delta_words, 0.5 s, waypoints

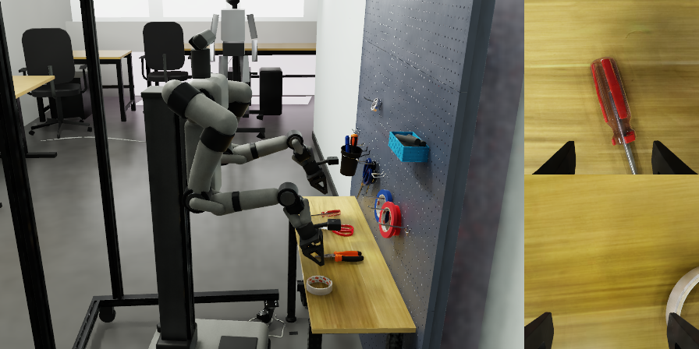R 189 842 1525, 45 89 -3, -9 2 -100, 60. L 248 791 1989, 51 86 0, 0 0 -100, 39. Base. Camera 907, 0 34 94, 100 0 0

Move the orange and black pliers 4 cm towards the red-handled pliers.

R right 54 up 34 away 103 ccw 10 tipleft 3 open 7 L right 0 open 1 B500500500
